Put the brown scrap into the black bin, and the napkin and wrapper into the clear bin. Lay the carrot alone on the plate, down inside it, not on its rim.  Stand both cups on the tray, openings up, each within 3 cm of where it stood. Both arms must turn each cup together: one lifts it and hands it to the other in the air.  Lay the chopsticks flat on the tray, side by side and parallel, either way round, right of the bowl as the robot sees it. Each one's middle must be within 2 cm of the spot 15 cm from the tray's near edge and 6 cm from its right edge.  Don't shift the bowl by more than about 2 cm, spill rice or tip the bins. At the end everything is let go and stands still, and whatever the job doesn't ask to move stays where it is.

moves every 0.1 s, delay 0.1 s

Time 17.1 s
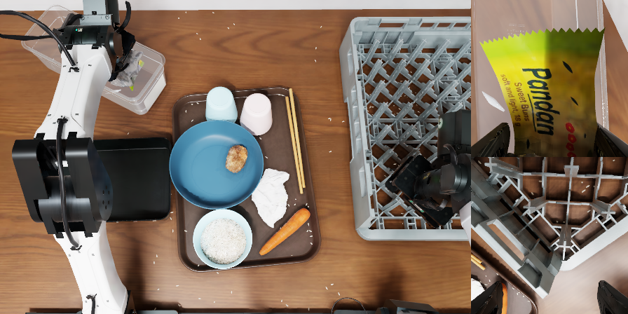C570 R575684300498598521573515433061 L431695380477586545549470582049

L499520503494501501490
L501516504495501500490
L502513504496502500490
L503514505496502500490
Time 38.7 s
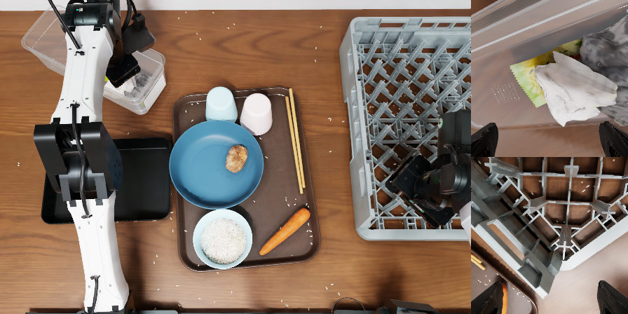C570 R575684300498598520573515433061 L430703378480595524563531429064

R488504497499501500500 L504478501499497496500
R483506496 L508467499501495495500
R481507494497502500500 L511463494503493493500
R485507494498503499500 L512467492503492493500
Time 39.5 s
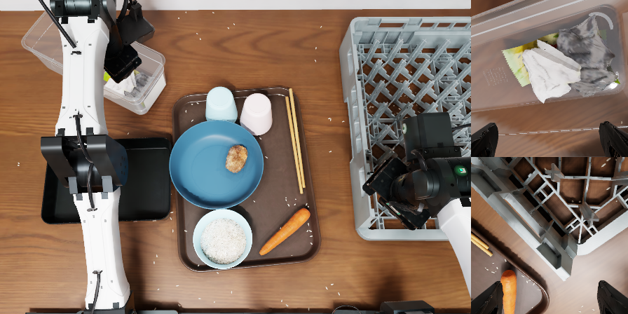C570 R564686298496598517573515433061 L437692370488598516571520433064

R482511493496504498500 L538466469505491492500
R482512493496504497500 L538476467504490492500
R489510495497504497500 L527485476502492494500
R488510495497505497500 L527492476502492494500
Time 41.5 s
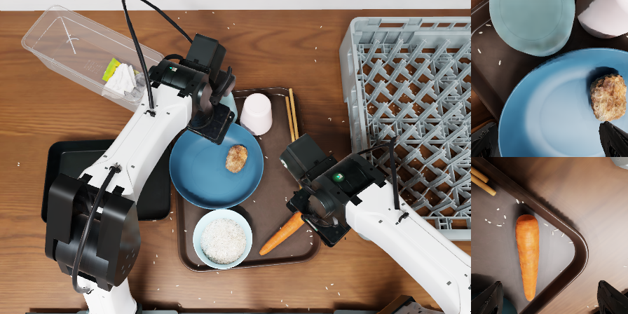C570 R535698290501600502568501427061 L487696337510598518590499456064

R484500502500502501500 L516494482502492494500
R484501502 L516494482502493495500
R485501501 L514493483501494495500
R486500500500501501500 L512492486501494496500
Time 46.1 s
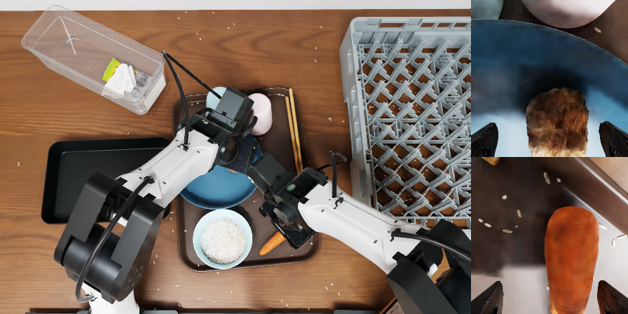C570 R525719291499600501566501425061 L497716330517596522593491465064

R505503497 L496507500
R503501498 L498502500
R502501499
hold
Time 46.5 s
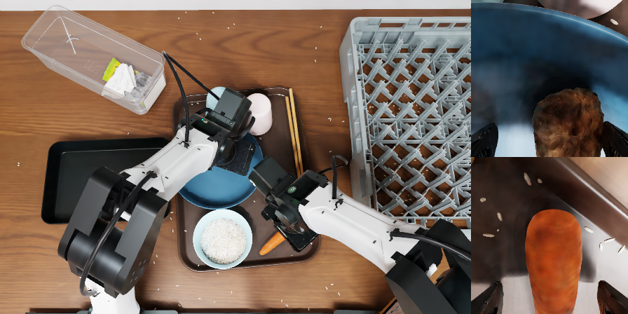C570 R526720290500600500566500425061 L496718330517596520593491465064

hold
hold
R500499501500500500460 L500500500500500500460
R500499501500500500460 L500500500500500500460
R500499501500500500461 L500500500500500501460
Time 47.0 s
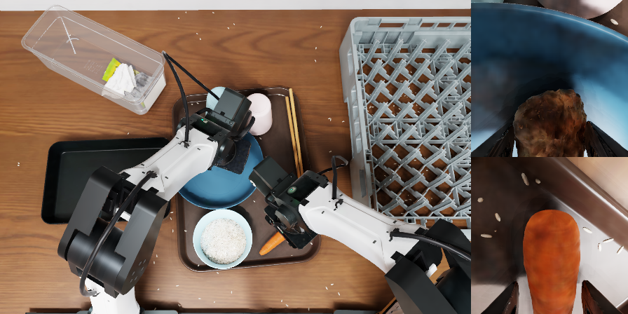C570 R526720290500600500566500425026 L496718330517596520593491465036

R500499501500500500475 L500500500500500501464
R500499501500500500476 L500500500500500500464
R500499501500500500476 L500500501501500500464
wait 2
R499499502
R499499502
R499499502
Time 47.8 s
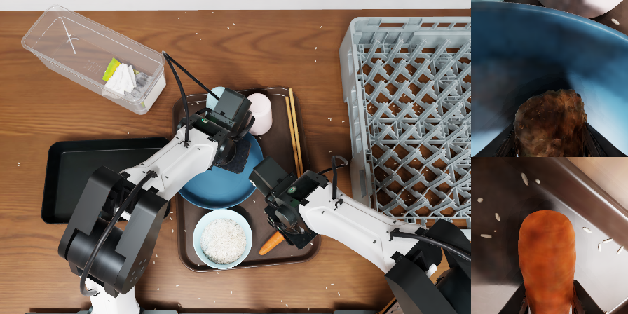C570 R526720290500600500566500425026 L496718330517596520593491465036

R499499502
R499499502
R499499502
R499499502
R499499501
hold
R497488503 L498489500
R496477505 L496480500500500501490
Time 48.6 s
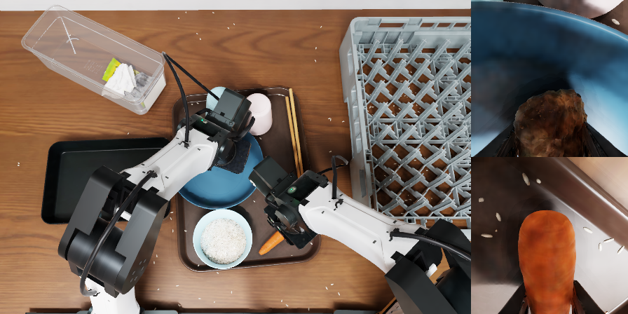C570 R526718290501600499566499425026 L496718329516597519593491465036

R495462506 L488467497
R496452505 L482454497
R492448508504499503490 L477450499506500498490
R488448512505499504490 L473453497507500498490
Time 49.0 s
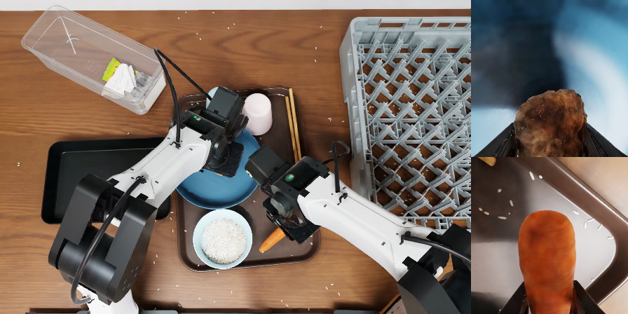C570 R524705292503600498566496425026 L489709326514597518594493466036

R488456512504500504490 L472463493505501499490
R483470517503500503490 L468476487503501501490
R478483522502500502490 L465482485503502501490
R476493523 L465485484503502500490
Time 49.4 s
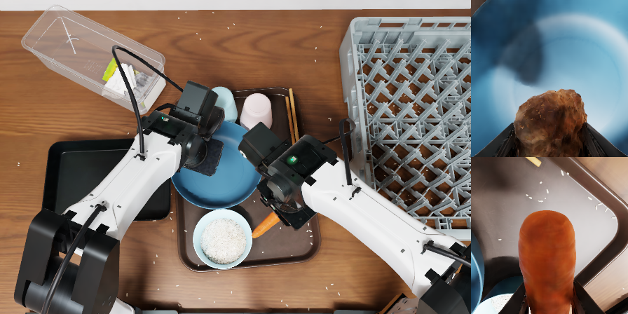C570 R519694298499600502566502425026 L479703322513597519594494467036

R475505522 L465487486503502500490
R473509523 L466489486503502500490
R471511524 L466491485502503499490
R471512524 L466493484502503499490
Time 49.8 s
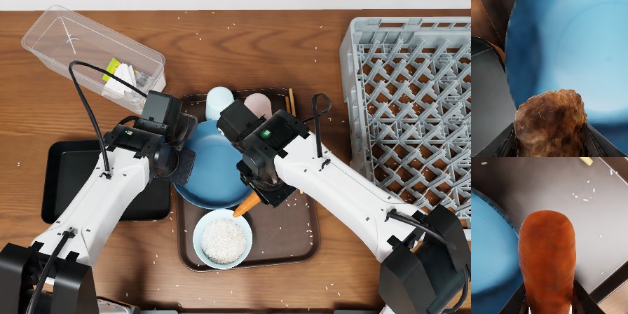C570 R510697307500600501566501425026 L466702317511597521595496468036

R471512524 L466494485502503499490
R471512523 L468496484502504499490
R472515523 L473502487502504499490
R472518523 L478507489502504499490
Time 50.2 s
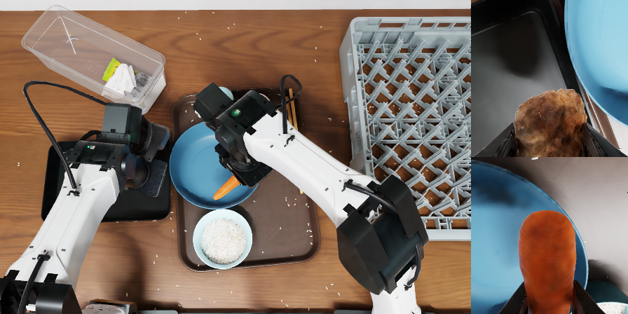C570 R500701317500600501566501425026 L453703312510597520595497469036

R473519522 L482510492503504499490
R482514512 L490504496503504499490
R486515507 L495506499503503499490
R488516506 L497509502504503499490
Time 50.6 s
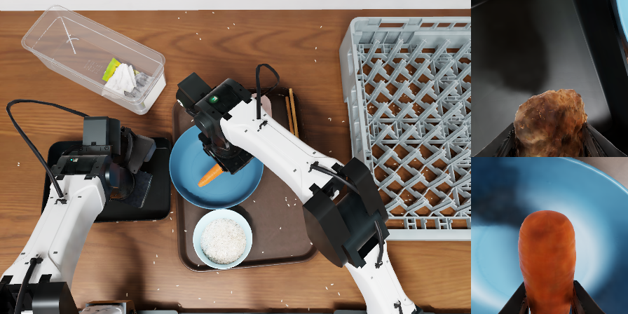C570 R493707323500600501566501425026 L448708310509597521594498466036

R488518506 L497513499503502499490
R492516502 L498509498
R494514500 L500508499
R494512500 L501508501
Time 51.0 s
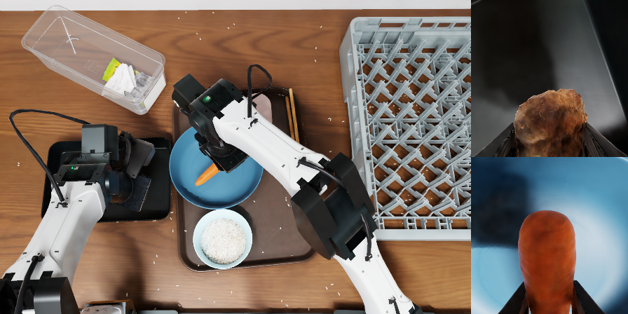C570 R492712325501600500566499425026 L446711310509597523594500465036

R494512500 L502510500
R496513498 L502510499
R498514497 L502509500
R498515496 L502508500
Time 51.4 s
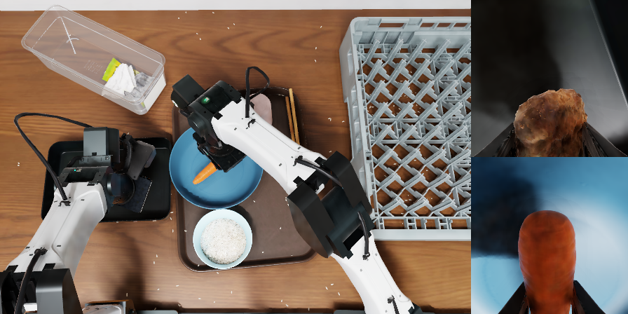C570 R490714327499600501566501425026 L446715310509597524594500465036

R499515495 L502508500500500499490
R500515494 L502506500
R501513493498500498490 L502504500
R502512492498500498490 L502502500
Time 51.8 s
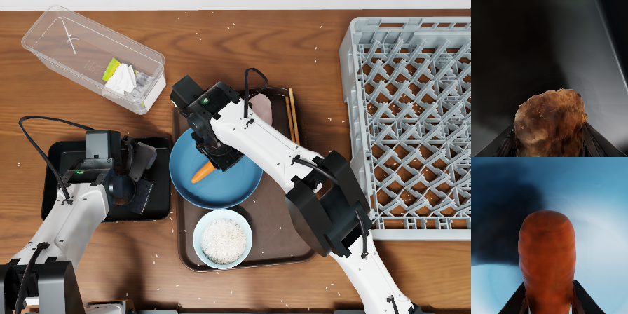C570 R489716328498600502566503425026 L446717310509597524594500465036

R503512491497500497490 L502501500
R503511491497500497490
R502510491497500497490 L502500501
R502509492498500498490 L502500501
